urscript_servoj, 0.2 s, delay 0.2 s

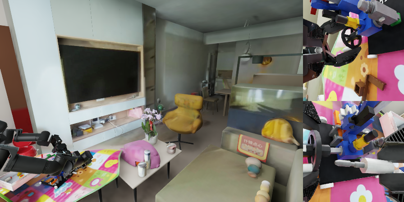R joints -58 -28 77 -51 -29 6 77, 426 -86 48, -37 65 -66, 92 16 -36, 72. L joints -67 33 -80 -80 -137 -22 48, 484 -42 171, -8 -78 -62, 100 -3 -9, 13. Camera -243 -1218 1021, 89 39 -24, 41 -91 0
servoj([-1.0040, -0.4805, 1.3500, -0.8833, -0.4983, 0.0971, 1.3452]) # right
rq_move(33) # right
servoj([-1.1776, 0.5701, -1.4041, -1.3991, -2.3925, -0.3857, 0.8390]) # left
rq_move(216) # left

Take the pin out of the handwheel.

servoj([-1.0015, -0.4707, 1.3509, -0.9157, -0.4988, 0.1308, 1.3244]) # right
rq_move(160) # right
rq_move(255) # left
